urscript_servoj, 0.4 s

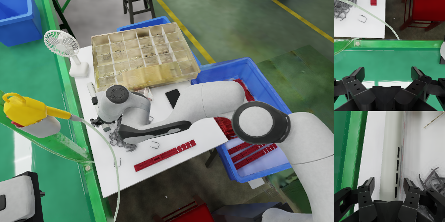R joints -2 80 59 -69 -72 141 13, 681 179 32, 28 35 -89, 12 -94 -33, 52. L joints 1 -41 1 -153 0 113 44, 337 321 307, 2 -1 -100, -100 -5 -2, 85. Camera 232 49 774, 46 -20 -87, -40 -92 0
servoj([-0.0356, 1.3881, 1.0226, -1.2016, -1.2630, 2.4600, 0.2318]) # right
rq_move(98) # right
servoj([0.0164, -0.7074, 0.0195, -2.6669, 0.0024, 1.9794, 0.7667]) # left
rq_move(0) # left

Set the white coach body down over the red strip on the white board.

servoj([-0.0215, 1.3972, 1.0125, -1.1820, -1.2623, 2.4582, 0.2299]) # right
rq_move(255) # right
